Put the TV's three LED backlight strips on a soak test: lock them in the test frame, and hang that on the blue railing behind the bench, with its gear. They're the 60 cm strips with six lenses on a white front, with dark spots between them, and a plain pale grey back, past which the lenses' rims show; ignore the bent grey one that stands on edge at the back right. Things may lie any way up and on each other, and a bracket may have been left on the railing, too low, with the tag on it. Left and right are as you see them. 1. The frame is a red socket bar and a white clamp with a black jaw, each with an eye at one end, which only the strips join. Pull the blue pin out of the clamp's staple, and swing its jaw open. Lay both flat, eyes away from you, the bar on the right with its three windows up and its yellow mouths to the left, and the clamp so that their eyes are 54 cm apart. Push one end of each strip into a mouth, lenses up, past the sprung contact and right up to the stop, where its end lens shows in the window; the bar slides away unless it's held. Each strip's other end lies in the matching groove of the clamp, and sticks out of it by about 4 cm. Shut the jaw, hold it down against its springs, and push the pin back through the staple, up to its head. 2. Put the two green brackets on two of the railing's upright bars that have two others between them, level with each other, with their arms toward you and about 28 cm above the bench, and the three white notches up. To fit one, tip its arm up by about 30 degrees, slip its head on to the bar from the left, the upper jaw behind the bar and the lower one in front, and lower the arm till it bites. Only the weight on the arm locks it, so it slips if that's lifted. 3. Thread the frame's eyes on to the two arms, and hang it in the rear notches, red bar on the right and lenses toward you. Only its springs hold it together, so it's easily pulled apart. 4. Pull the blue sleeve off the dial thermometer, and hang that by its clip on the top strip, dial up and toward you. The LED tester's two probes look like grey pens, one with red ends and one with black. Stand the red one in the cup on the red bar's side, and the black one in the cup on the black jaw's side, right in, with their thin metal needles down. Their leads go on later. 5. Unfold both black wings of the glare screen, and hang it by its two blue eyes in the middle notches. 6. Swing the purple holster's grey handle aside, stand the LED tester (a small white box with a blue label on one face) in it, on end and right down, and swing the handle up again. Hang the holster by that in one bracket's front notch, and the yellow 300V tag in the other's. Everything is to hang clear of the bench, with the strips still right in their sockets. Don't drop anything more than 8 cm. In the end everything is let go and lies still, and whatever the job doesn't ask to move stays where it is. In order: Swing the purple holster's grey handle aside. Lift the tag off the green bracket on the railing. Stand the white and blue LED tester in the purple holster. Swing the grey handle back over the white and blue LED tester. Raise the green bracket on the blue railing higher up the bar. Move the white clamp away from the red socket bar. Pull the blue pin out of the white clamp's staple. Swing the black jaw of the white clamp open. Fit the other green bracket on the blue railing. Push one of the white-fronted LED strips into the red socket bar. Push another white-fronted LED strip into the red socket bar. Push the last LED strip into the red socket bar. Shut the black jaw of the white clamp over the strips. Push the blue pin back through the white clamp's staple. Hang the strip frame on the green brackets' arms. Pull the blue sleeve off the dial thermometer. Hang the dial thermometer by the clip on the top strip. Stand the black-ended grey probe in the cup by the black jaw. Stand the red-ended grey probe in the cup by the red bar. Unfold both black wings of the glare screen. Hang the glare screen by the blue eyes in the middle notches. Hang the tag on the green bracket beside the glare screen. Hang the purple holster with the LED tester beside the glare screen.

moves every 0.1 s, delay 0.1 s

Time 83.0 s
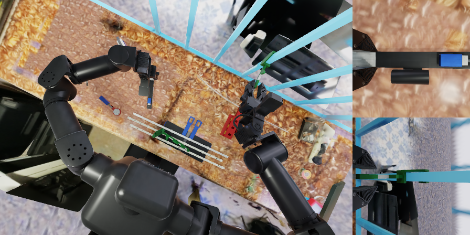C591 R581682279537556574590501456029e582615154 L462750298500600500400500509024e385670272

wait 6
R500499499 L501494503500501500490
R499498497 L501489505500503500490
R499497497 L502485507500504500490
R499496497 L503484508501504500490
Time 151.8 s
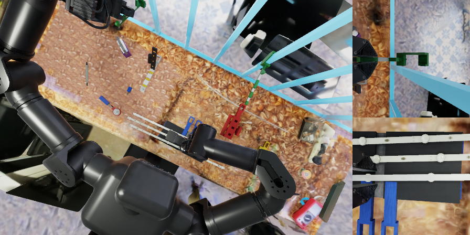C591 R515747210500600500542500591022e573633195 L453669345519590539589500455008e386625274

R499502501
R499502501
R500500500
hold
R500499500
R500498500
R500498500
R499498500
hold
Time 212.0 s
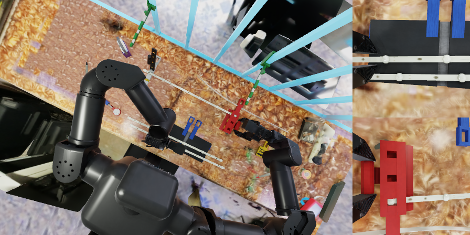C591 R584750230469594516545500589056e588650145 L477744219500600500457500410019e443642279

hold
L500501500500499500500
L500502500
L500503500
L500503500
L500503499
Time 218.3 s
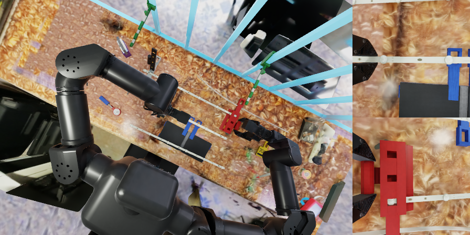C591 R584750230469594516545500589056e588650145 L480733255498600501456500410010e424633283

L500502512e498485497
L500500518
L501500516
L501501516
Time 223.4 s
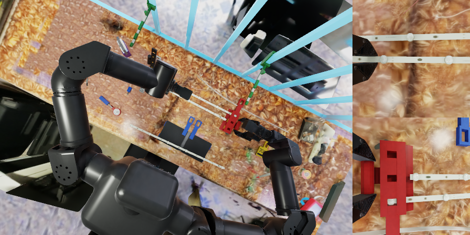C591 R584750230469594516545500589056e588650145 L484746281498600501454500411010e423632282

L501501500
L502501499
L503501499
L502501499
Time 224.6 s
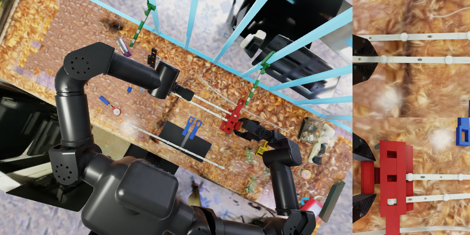C591 R584750230469594516545500589056e588650145 L486747280498600501454500411010e426633282

L502500499
L502500499
L502500499
hold
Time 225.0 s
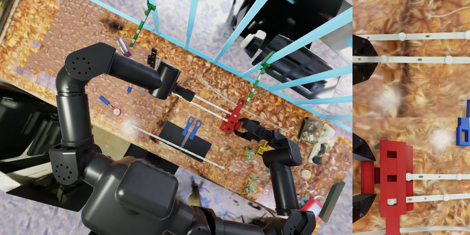C591 R584750230469594516545500589056e588650145 L487747279498600501454500411010e426633282

L502500500
L502500499
L502500499
L502500499
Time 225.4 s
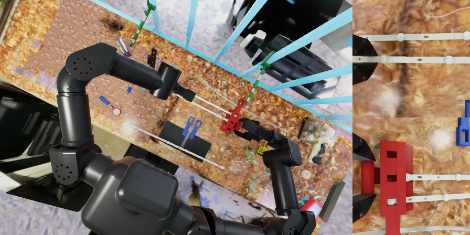C591 R584750230469594516545500589056e588650145 L487747279498600501455500411011e427633282

L503500498
L503500498
L502501498
L502500499
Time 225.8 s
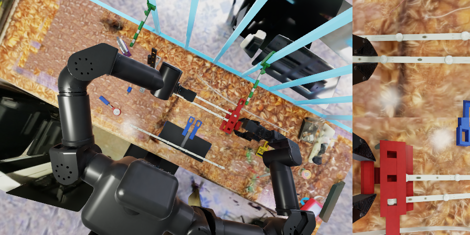C591 R584750230469594516545500589056e588650145 L488747279497600501455500411011e428633282

L503500498
L504500498
L505500498
L505499498
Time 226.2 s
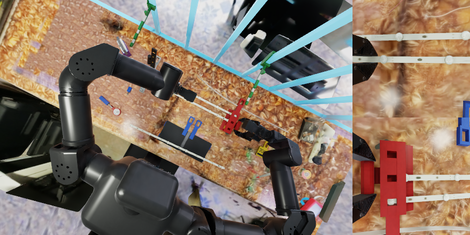C591 R584750230469594516545500589056e588650145 L488747279497600501455500411011e429634282

L505499497
L505499497
L505499498
L504500498e500505501
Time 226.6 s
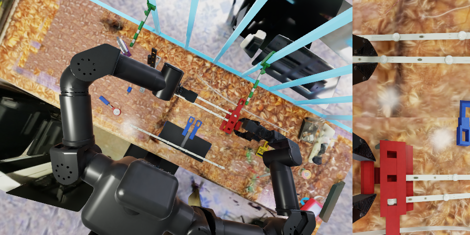C591 R584750230469594516545500589056e588650145 L490747278497600501455500411010e430634282

L503500498e499505501
L503500497
L503500498
L503500498
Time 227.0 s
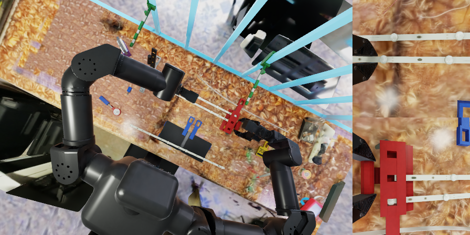C591 R584750230469594516545500589056e588650145 L491747278497600501455500411011e430635282

L503500498
L503500498
L504500498
L503500498
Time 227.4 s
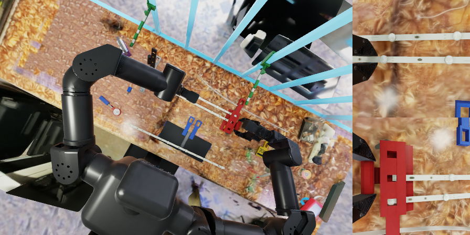C591 R584750230469594516545500589056e588650145 L492747277498600501455500411011e431635282

L503500498
L502500498
L503500498
L503500498
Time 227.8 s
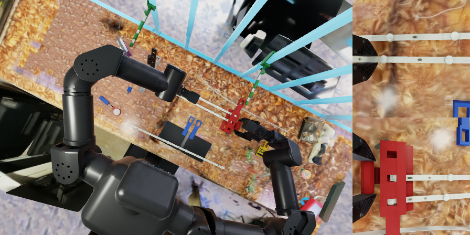C591 R584750230469594516545500589056e588650145 L492747277498600501455500411011e432635282

L503500498
L503500498
L503500498
L503500498
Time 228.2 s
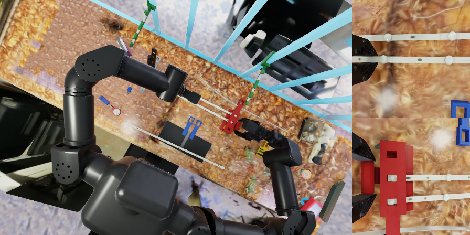C591 R584750230469594516545500589056e588650145 L493747277498600501455500411011e432636282

L503500498
L503500498
L503500498
L503500498
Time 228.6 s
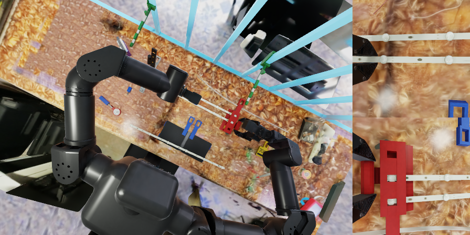C591 R584750230469594516545500589056e588650145 L494747276498600501455500411011e433636281

L503500498
L503500498
L503500498
L503500499
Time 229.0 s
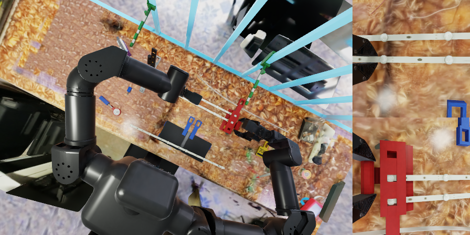C591 R584750230469594516545500589056e588650145 L494747276497600501455500411011e434636281

L504500498
L505499498
L505499497
L506499497
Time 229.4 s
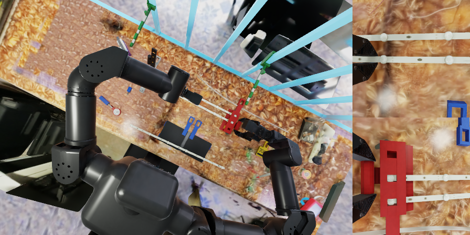C591 R584750230469594516545500589056e588650145 L494747276497600501455499411010e435636281

L507499497
L500500500500500500490
hold
hold
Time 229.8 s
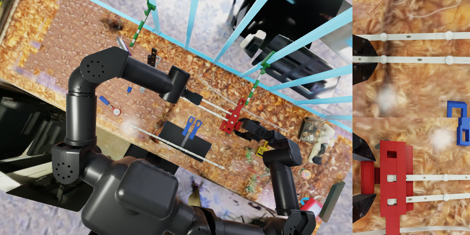C591 R584750230469594516545500589056e588650145 L494747276496600501455499411010e435636281

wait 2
L502501500
L502502500500500498490
L502502500499500497490
L502502500499500497490
L502501500
L502501500
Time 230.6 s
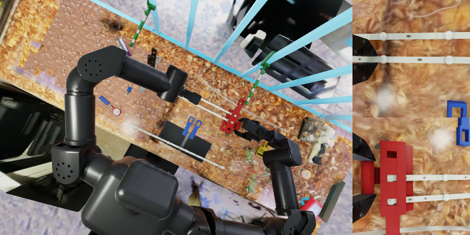C591 R584750230469594516545500589056e588650145 L494748276499600500455500411010e433637282

L502501500
L502500500
L502500500
L502500500
L502500500
L502500500
L502500500
L502500500500500499514
L502500500500500499510
L502500500500501499508
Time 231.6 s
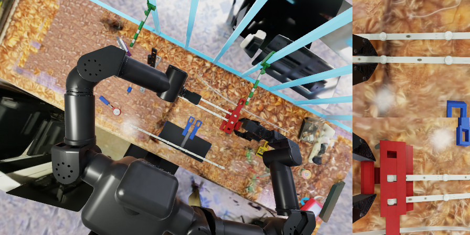C591 R584750230469594516545500589056e588650145 L495748275500600500455500411018e433637282

hold
L498501500
L497501501
L497501501
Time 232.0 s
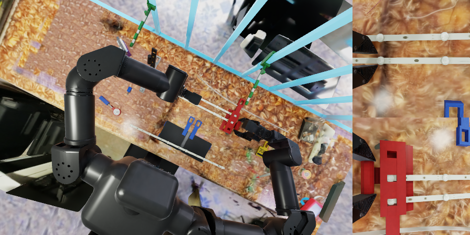C591 R584750230469594516545500589056e588650145 L496748275501600500454500411019e433637282

L497501500
L498500500
L498500500
L498500500
L498500500
L498500500
L498500501
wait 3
L497480493
L495460485
L500466485
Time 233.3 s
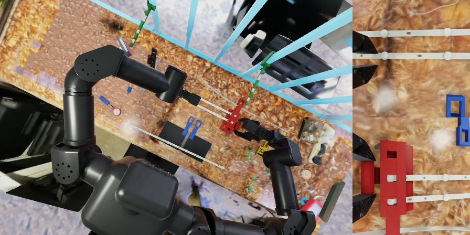C591 R584750230469594516545500589056e588650145 L493741272499600499455499411019e432635282

L500483489
L496494487500499500500
L497494487
L497494487
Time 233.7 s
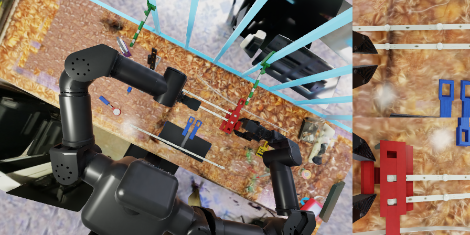C591 R584750230469594516545500589056e588650145 L492736267500600500455500410019e430631281

L497494487
L497494487e503489497
L498494489e503488497
L497495490
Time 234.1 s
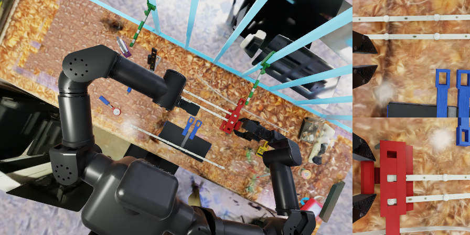C591 R584750230469594516545500589056e588650145 L491734262500600500456500410019e431629281

L497497488
L497498485
L498497485
L498497485
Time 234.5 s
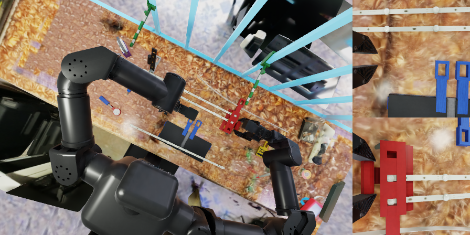C591 R584750230469594516545500589056e588650145 L489733257499600500456500410019e431627280

L497497486e504491497
L497497486e504491497
L497497489501499500500
L497499488
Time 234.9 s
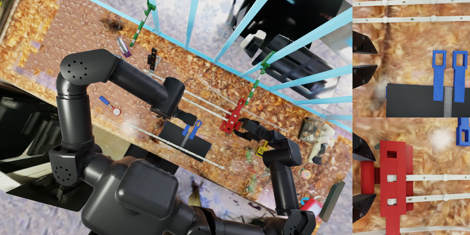C591 R584750230469594516545500589056e588650145 L488732251500600500456500410019e432624279

L496500487
L496500485
L496499485
L496499486
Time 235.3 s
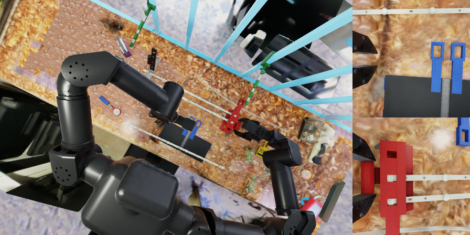C591 R584750230469594516545500589056e588650145 L486732246500600500457500410019e434623278

L496500486
L496500486
L496500487
L497500487
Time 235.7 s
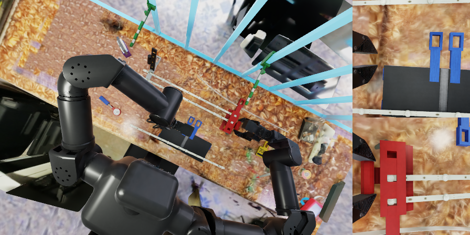C591 R584750230469594516545500589056e588650145 L485732240500600500457500410019e435622278

L496501486
L496501486
L495501486
L496502486e505505500
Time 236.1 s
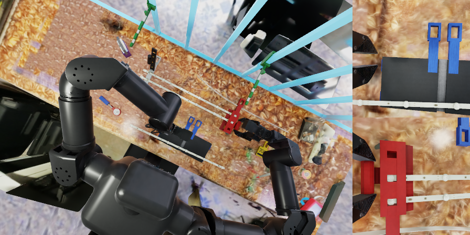C591 R584750230469594516545500589056e588650145 L483732234500600500457500410019e437622277

L495502485500500501500e505506501
L496502483
L497501485
L496502486
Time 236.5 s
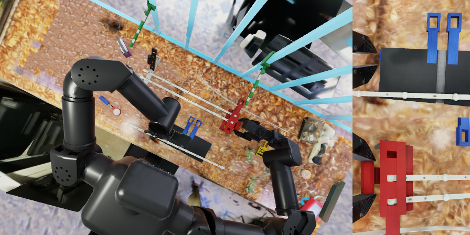C591 R584750230469594516545500589056e588650145 L482732230499600501457500410019e439623277

L496504486499499500500
L495505485
L495505485
L494505485e506512501
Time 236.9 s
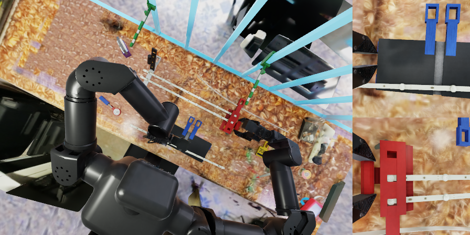C591 R584750230469594516545500589056e588650145 L480734224500600500458500409019e442624276

L494504485e506514502
L495504483
L497504485
L497506488
